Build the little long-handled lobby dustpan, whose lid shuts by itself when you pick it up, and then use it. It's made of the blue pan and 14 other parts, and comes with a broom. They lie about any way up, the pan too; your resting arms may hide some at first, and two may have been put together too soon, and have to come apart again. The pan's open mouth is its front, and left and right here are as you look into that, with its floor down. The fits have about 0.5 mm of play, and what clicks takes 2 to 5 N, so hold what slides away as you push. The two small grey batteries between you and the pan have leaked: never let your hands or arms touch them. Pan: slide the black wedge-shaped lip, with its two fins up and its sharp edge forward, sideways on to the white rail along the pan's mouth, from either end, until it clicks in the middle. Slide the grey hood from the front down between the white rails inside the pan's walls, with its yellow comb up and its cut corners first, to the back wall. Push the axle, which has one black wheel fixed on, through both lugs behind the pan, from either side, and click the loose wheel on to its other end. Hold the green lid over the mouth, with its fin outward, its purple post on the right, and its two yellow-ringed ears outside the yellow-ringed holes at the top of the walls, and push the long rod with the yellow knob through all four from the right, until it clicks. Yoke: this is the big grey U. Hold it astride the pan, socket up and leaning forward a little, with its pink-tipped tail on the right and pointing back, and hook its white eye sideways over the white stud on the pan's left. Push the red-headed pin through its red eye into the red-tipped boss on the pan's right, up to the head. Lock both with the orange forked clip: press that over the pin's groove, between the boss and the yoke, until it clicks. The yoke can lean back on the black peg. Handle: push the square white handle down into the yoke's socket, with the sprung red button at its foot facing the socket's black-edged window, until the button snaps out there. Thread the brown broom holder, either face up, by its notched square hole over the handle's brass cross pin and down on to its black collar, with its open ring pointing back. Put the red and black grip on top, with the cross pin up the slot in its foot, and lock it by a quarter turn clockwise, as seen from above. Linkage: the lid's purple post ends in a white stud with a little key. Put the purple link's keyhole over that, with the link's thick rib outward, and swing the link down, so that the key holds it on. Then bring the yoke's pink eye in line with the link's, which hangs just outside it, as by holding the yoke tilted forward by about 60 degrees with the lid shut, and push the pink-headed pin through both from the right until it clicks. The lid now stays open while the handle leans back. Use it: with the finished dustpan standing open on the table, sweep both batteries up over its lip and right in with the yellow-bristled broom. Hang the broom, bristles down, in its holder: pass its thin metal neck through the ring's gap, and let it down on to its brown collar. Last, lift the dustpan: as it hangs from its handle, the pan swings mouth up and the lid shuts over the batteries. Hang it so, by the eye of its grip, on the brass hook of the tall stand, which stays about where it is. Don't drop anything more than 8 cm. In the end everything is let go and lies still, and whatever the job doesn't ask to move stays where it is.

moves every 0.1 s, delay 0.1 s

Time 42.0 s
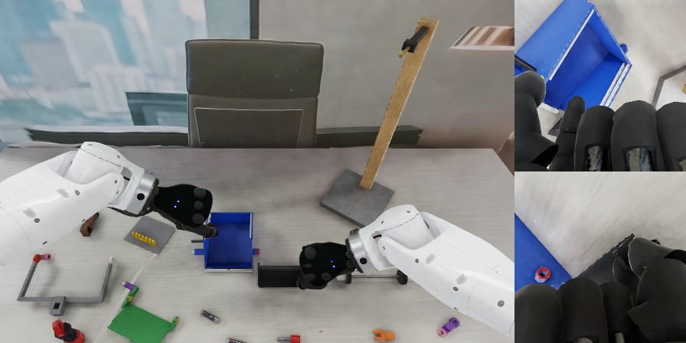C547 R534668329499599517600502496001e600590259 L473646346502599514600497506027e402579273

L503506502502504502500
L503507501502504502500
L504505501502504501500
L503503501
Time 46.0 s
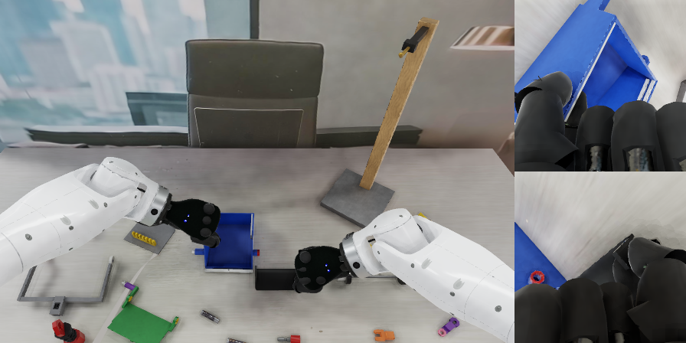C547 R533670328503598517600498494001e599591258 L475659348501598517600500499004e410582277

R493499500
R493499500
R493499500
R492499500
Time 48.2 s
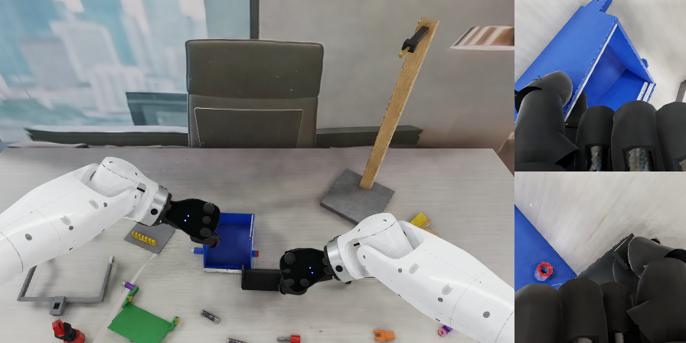C547 R525670327503598517600499490001e597594257 L474659348500598518600500499004e410582277

R492500501
R492500501
R494499501
R497499500
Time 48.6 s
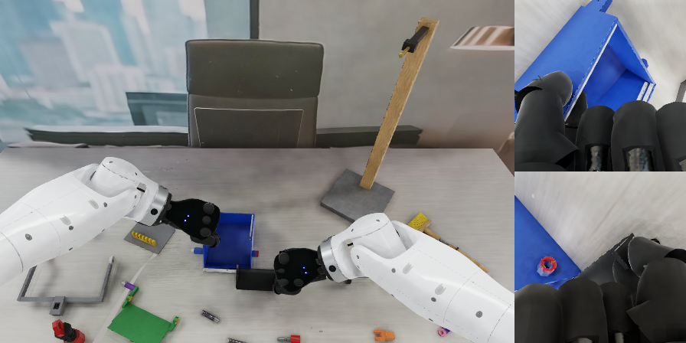C547 R522670327502599517600499490001e596595258 L474659348500598518600500499004e410582277

hold
hold
hold
R492500501
R485500502
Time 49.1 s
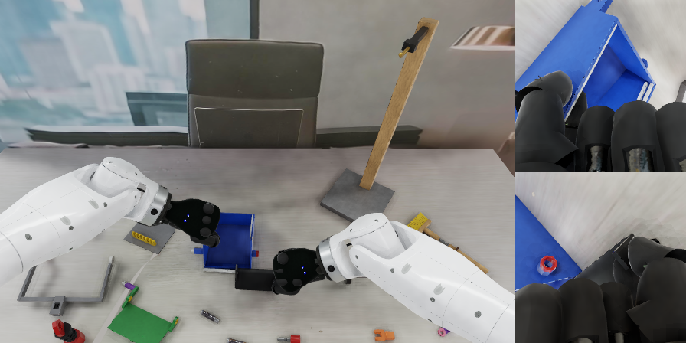C547 R521670327503599517600499490001e595595258 L474659348500598518600500499004e410582277

R480499501
R480499501
R481500501
R479499501
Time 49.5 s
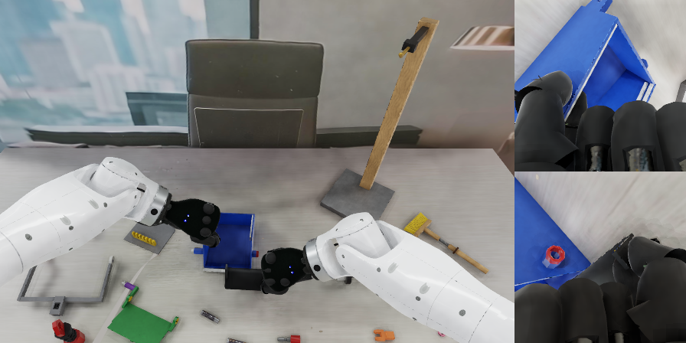C547 R514670327503599517599499490001e591597259 L474659348501598518600500499004e410582277

R479499501
R481499501
R487499501
R489499501
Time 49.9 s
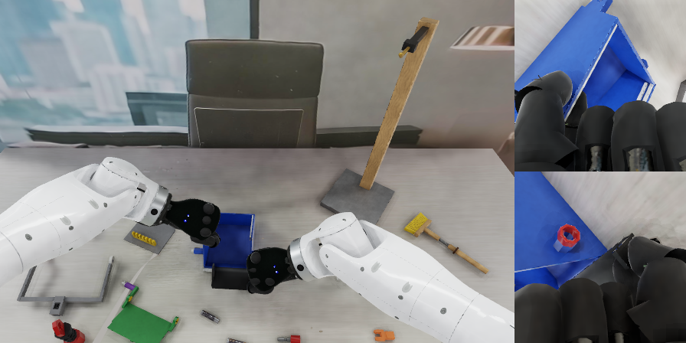C547 R507670327503599517600499490001e587599261 L474659348501598518600500499004e410582277

R490500501
R490499501
R494499501
R495499501
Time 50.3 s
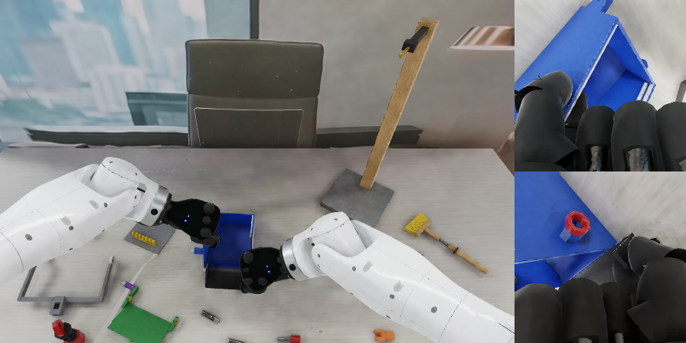C547 R504670327503599517600499490001e585600262 L475659348501598518600500499004e410582277

R494499501
R493499501
R492499501
R495499501
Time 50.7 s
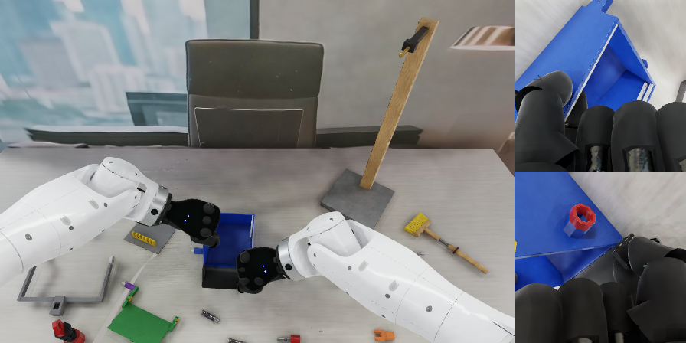C547 R502670328503599517600499490001e584600262 L475659348501598518600500499004e410582277

R498499501
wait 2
R498499500
R498499500
R497500500
R497500500
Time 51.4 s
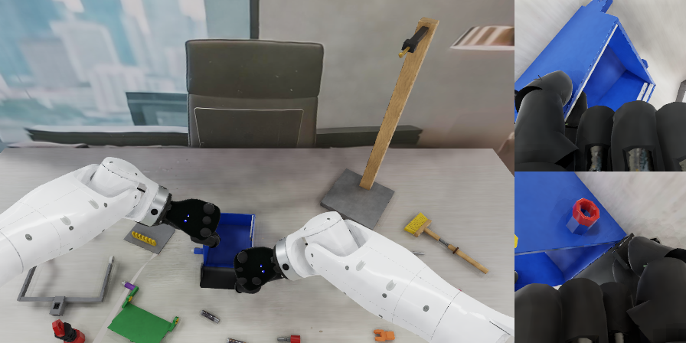C547 R501670328503599517600499490001e583600262 L475659348501598518600500499004e410582277

R497499500501501501500
R498500500
hold
hold
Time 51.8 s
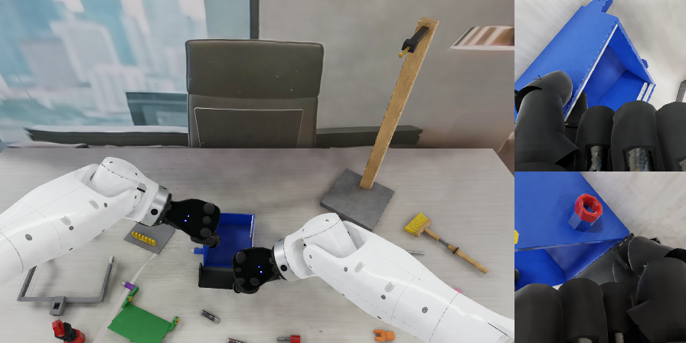C547 R500670328503598518599499490001e583601262 L475659348501598518600500499004e410582277

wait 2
L500500500
R500500500 L500499500
R500499501500500500514 L501498501500500500514
R500498501500500500508 L501498502500500500509
R500499501500500500510 L500498502500500500511
R501500501500500499509 L499496504501499500510
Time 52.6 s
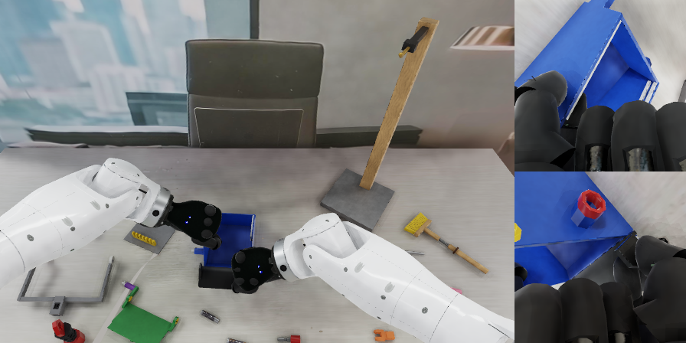C547 R500670328502598518599500490008e583601262 L475660347500599517600500498010e410582277

R502500501500500499505 L499495505501499500505
L499496505
L499496505
L499496504
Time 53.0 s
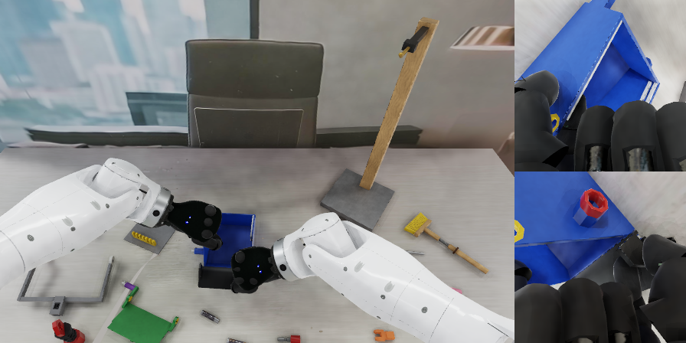C547 R500669328502598518599500490013e583601262 L475660347500599517600500499015e410582277

R501495499 L499491502
R501489497 L499486499
R500475497 L500474498
R501467496 L500465497
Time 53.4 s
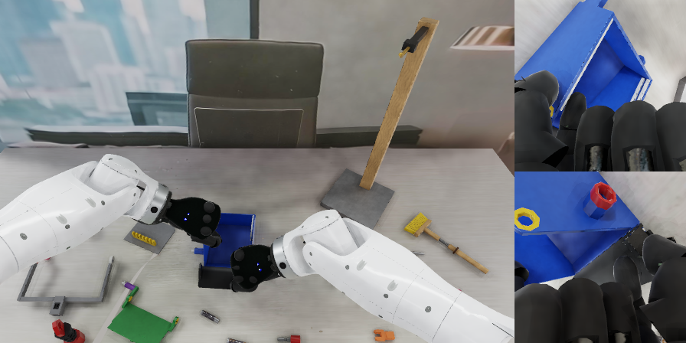C547 R500666327503598517599499490013e584600262 L475656347500599517600500499015e408581276

R500477498 L500475500
R501493500e506495502 L499491502
R502501499e504496503
R502501500
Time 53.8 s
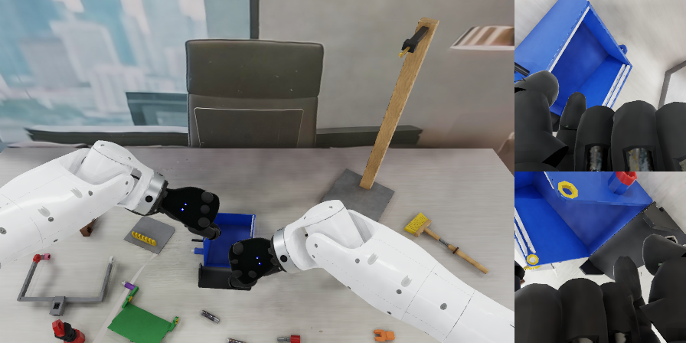C547 R500658326502598517599500490013e587599262 L475648347501598517600500499015e404579275

hold
hold
hold
R502509502500499500500 L500509501500503500500
R503517503500498501500 L500517502500505500500
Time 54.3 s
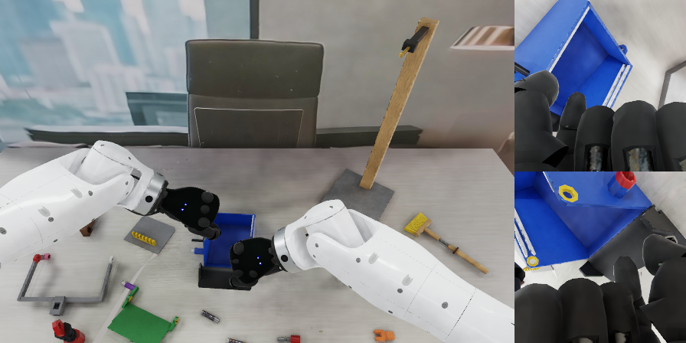C547 R500659326502598518599500490013e587598262 L475649347501598518600500498015e405579276

R504518503 L501518502499504500500
R502511502 L501510501
R500508501 L501508501500501500500
R499508501499499500500e498497506 L501508501
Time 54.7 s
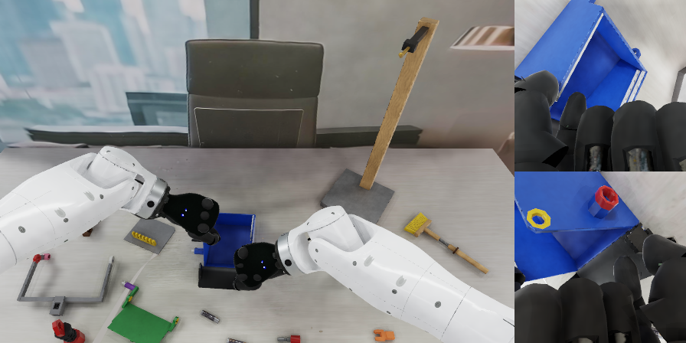C547 R501665327501598518600500491013e586598263 L474654348501599517600500494015e409580278

R500508501e498496507 L501508501500502500500
R501505502 L502506500
R500505501 L502506501
R498507501 L502506501
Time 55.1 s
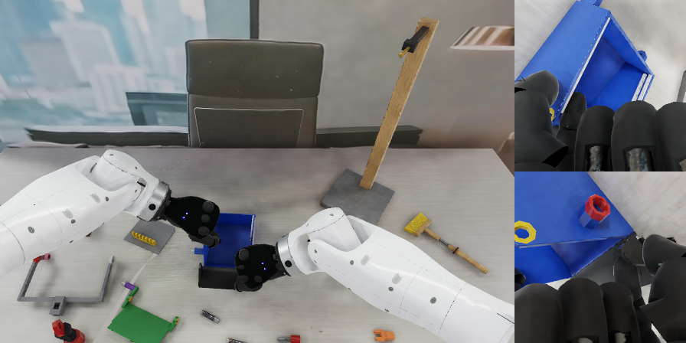C547 R502668328501599517600500492013e586597265 L474657348501599517600500492015e411580279

R499508501 L501507500
R499504500500500500485 L501504499500500500483
R499502500500500500485 L501502499500500500483
hold
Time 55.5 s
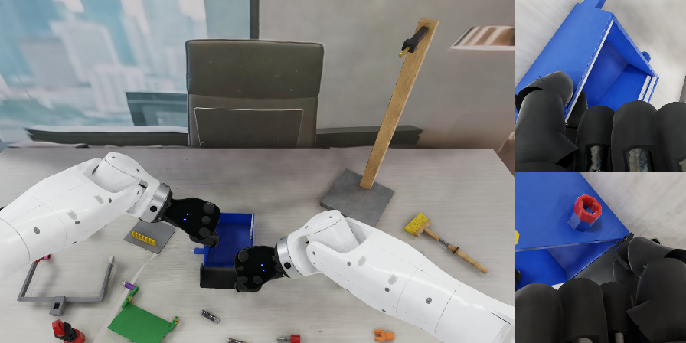C547 R501669328501599517600500492001e585598265 L474659348501598517600500493004e412581279

hold
hold
L501501499
L501502499
L501502499
L501501499
hold
L501501499
hold
hold
hold
R501500499
R502499499
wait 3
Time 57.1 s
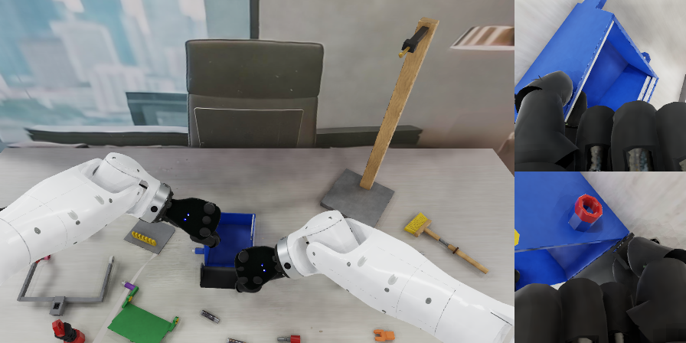C547 R502670328501599517600500492001e585598265 L475659348501598518600500493004e412581279

hold
L500500500499500500514
R500500500 L500499501499500500509
L500499501500500501512
L499497503501500500510
R500500501500500500514 L498491502501500500505
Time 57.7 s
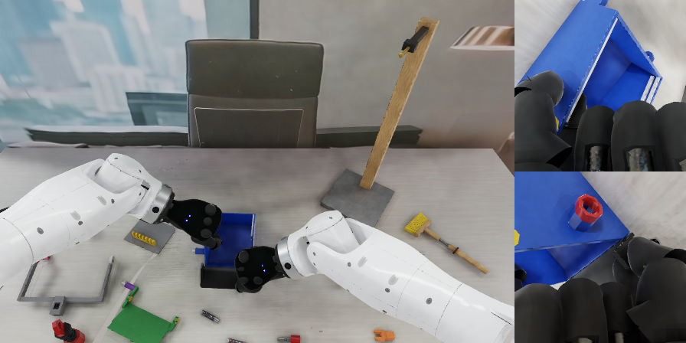C547 R502670328501599517600500492001e585598265 L475660348501599517600500492013e412581279

R500499502500500500508 L498486500
R500499502500500500510 L498473500
R500499501500500500509 L498465501
L498471503
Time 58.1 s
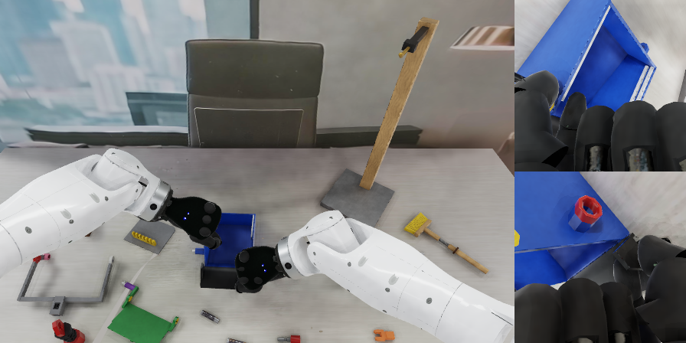C547 R502670328501599517600500492011e585598265 L475654346501599516600501492015e409580278

R500494499 L498485504
R500488497 L499493504
R500485498 L499495504
R501486499 L499496503
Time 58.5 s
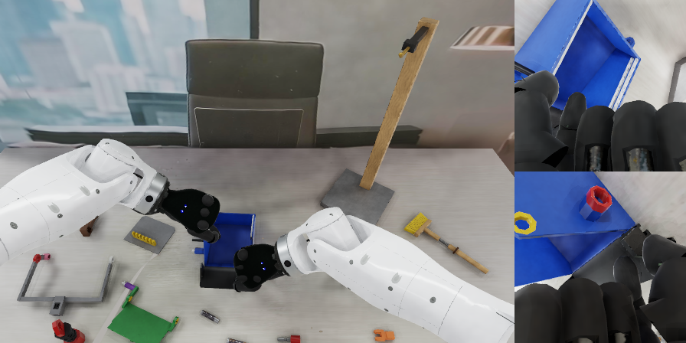C547 R501666327501599517600500492013e586597265 L475649346501599517600501492015e407578278

R501488500 L499496503
R501491500 L498496503
R501492500 L498497503
R501492500 L499498502
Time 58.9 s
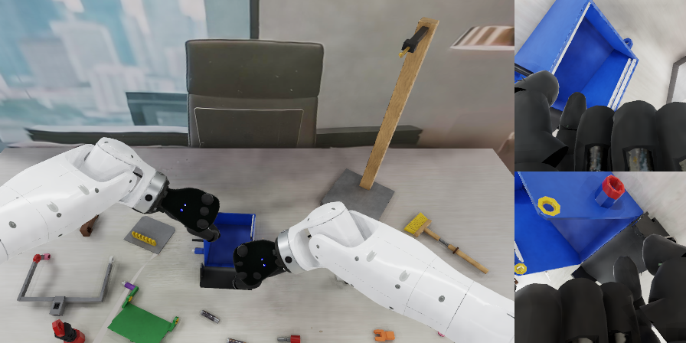C547 R501662327501599517600501492013e588596264 L475649347501599517600501492015e406578278

R501493500e506493504
R501493500e506492504
R502494502
R501497501
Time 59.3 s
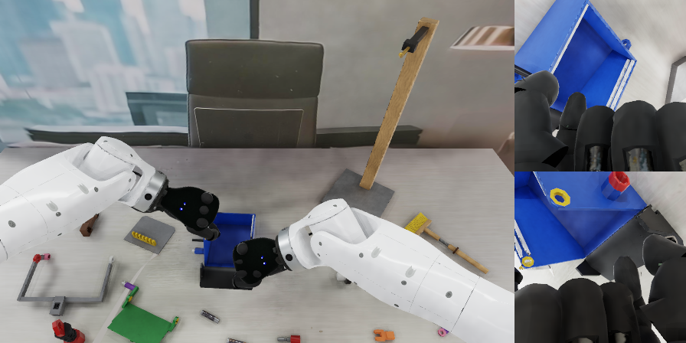C547 R501659326501599517600501492013e589595265 L475648347501598517600501492015e406578278

hold
hold
hold
L491499500497492498500
L483498501494485496500
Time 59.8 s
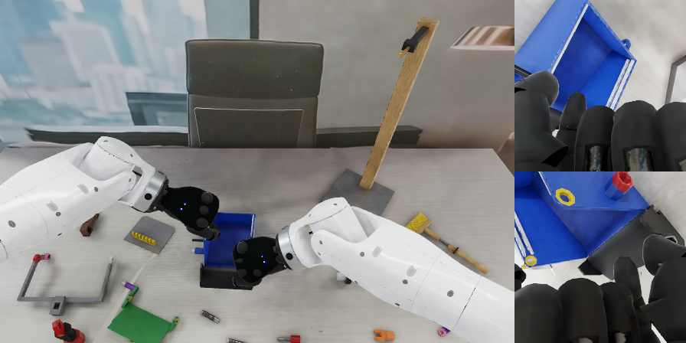C547 R501659327501599517600501492013e590595265 L475648347501599517600500494016e406578277

L476500500492482496500
L477500499492482497500
L478500500493482497500
L478501499493482496500
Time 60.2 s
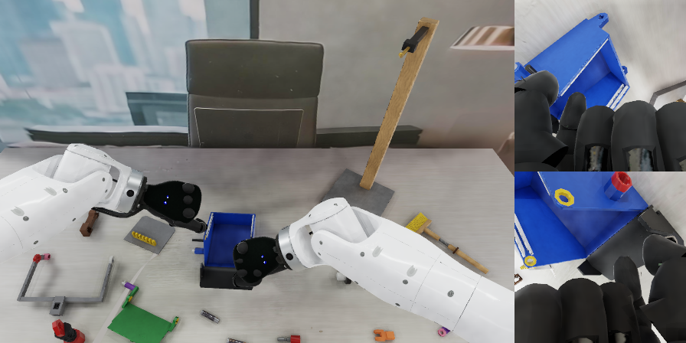C547 R501659327501599517600500492013e590595265 L466646348504600507598494520016e400580271

L477503499493482496500
L477505499493483496500
L478506499492483496500e488500485
L478508499492482497500e488498486
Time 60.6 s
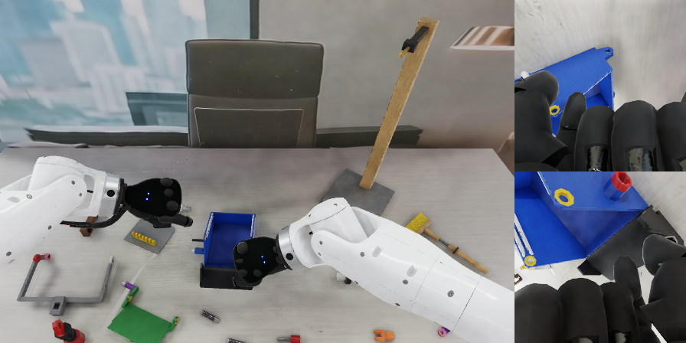C547 R501659327501599517600500492013e590595265 L458646349511599498588491546016e396582263

L476511498493482498500
L477512497493483497500
L477514498492483497500
L478515499492482497500
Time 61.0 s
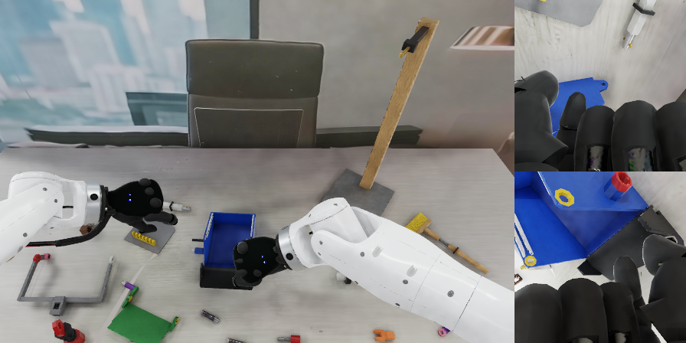C547 R501659327501599517600500492013e590595265 L449650349518598492573492568016e392583258

L480515499493483497500
L482514498494487497500
L486511498495490498500
L491508499497494499500
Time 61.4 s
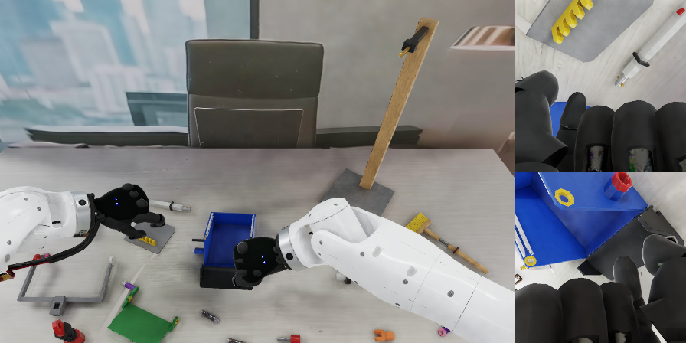C547 R501659327501599517600500492013e590595265 L442654349526596487556496582016e391585254

L493506499498495499500
L493506499498494499500
L493507499497494500500
L494506499497495499500
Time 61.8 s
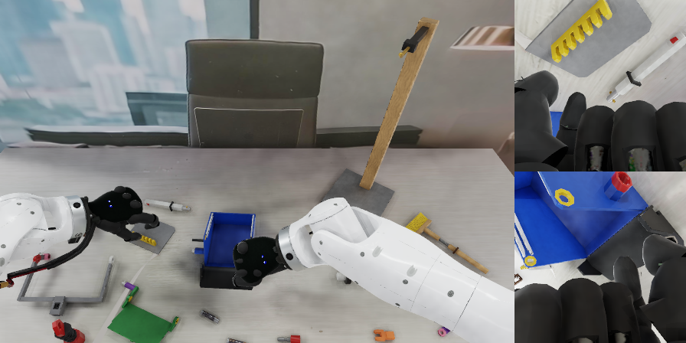C547 R501659327501599517600500492013e590595265 L438656349528595487549498587016e391585252

L494505499498495499500
L493506499498494499500
L495506498498496499500
L498504498
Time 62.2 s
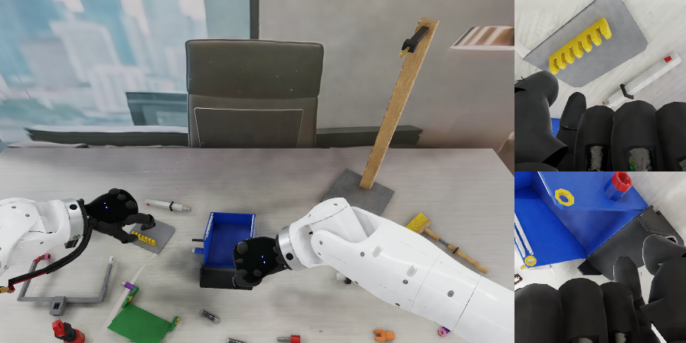C547 R501659327501599517600500492013e590595265 L436658349531594486542499591016e391586251

L499502499
hold
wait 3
L500512506
L499524513
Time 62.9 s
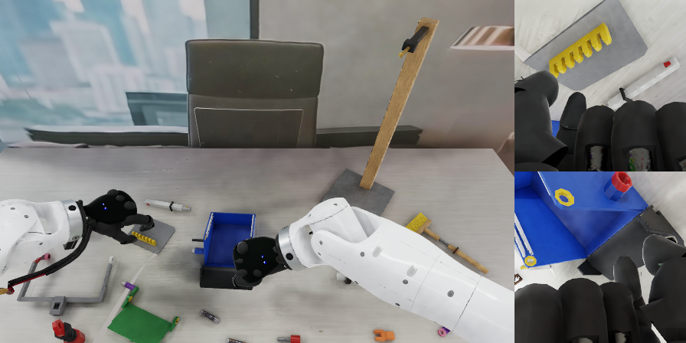C547 R501659327501599517600500492013e590595265 L435659349531594486541500591016e391586252

L502523511
L503518508
L503513504
L503512500
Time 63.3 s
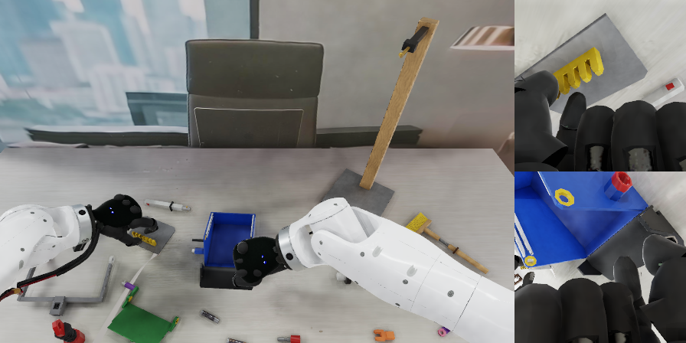C547 R501659327501599517600500492013e590595265 L435667353531594486541500591016e397590256

L502506500500500500483
L501502500500500500483
hold
hold
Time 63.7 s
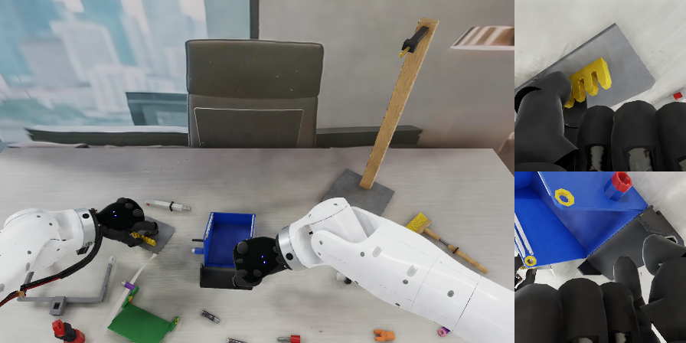C547 R501659327501599517600500492013e590595265 L435670353531594486541500591005e398590257

hold
L501488501
L501477501
L500471501
L499472500
L499483499
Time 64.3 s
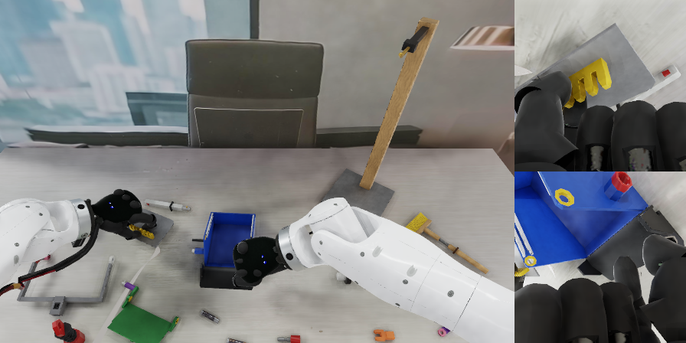C547 R501659327501599517600500492013e590595265 L436661353532594486541500591005e395588255

L499494500
hold
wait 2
R510490500501500505500 L512494493498497501499
R521481500501500511500 L525488487496495502499
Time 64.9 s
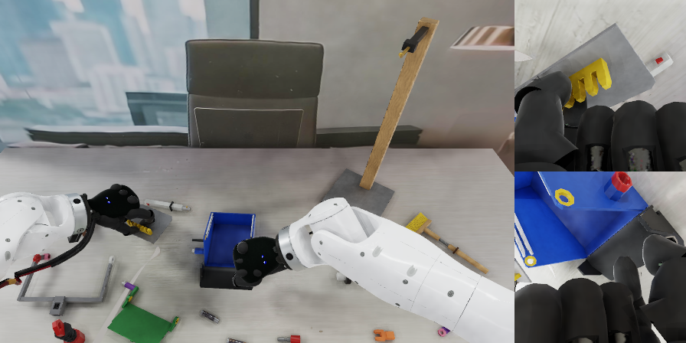C547 R501658326499599517600502493013e591594264 L436658353531594486540501592005e393587254

R527481502501500511500 L531485485496496501499
R529483501501500510500 L529486485496496501499
R527480500501500511500 L529485485496495501499
R527482501501501510500 L529485486497496500499
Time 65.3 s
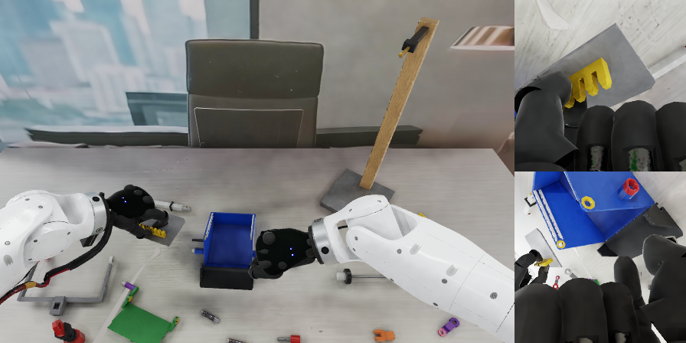C547 R510649327482597518598519494013e599590260 L447653348530594482532508594005e392587250

R527482501501501511500 L530487486497496501499
R528480500501500512500 L531489485496495501499
R527483501501500510500 L532489485496496500499
R516493501501501505500 L532492485496496500499
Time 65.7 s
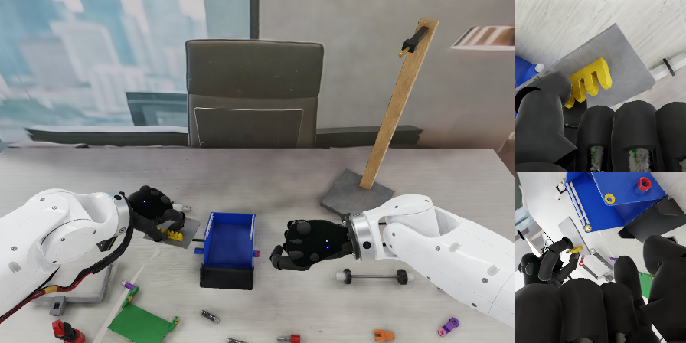C547 R520640327465592520593536495013e605586256 L458649342530593479524514596005e392589249

R506500501 L534494484495495501499
L533496484495496500499
L533497485496496500499
L532499486496495501499
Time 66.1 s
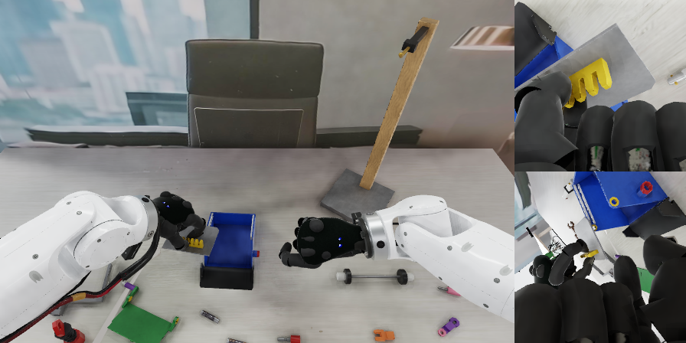C547 R522639327463591520592539495013e607585254 L470647336531592475516521596005e397593250

L533499485496496500499e519515503
L521499491e514511501
L517499493498498500499
L514500494498497501499
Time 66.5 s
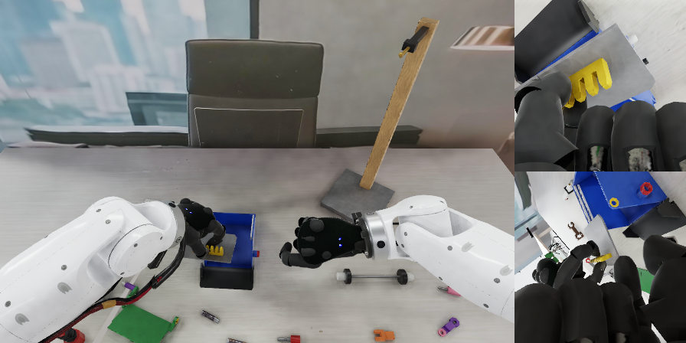C547 R523639327463591520592539494013e607585254 L480647332531591472511526596005e402597252

L517500492498498500499
L514500493498498500499
L512500495
L510500496499499500499
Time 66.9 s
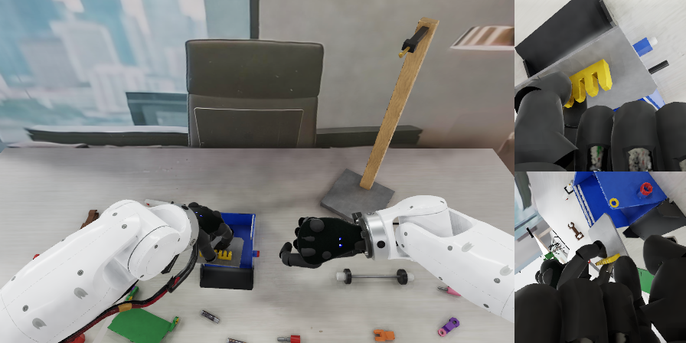C547 R523639327463591520592539494013e607585254 L485647330532590471507529596005e406599253

L508500496
L508500496499499500499
L508500496
L507499498
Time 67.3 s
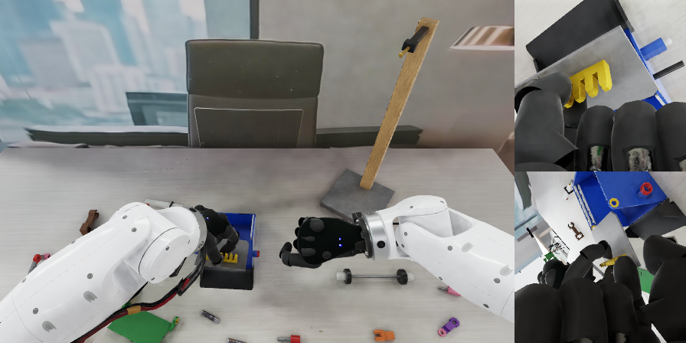C547 R523639327463591520592539494013e607585254 L488648328532590470505530595005e408600254

L504499499
hold
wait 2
L501499502
L500499504
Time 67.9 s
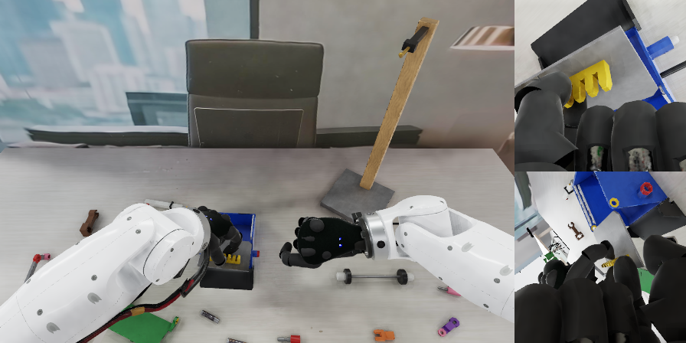C547 R523639327463591520592539494013e607585254 L489648328532590470505530595005e409601254

L500500505
L499501506
L500501504
L500500502
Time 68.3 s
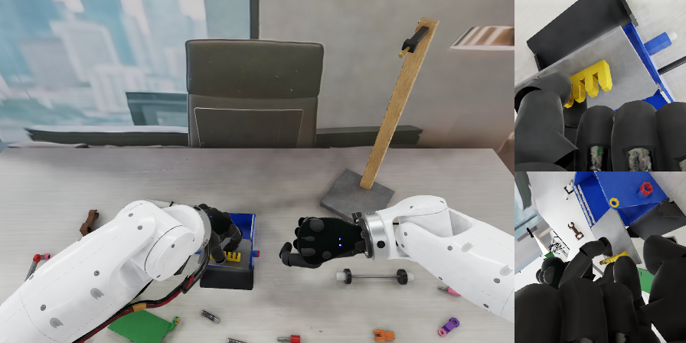C547 R523639327463591520592539494013e607585254 L489648329532590470505530595005e409601255

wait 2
L500499503
L500500505
L500500505
L501501505
